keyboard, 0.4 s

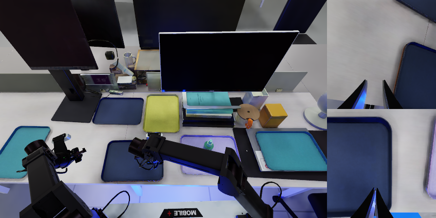R -52 746 300, 1 95 31, 100 -1 1, 0. L -405 714 300, 10 85 51, 92 -27 27, 23. Camera 826, -2 78 62, 100 2 0

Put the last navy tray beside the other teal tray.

L> d61 r4 w11 i1 e10 j1
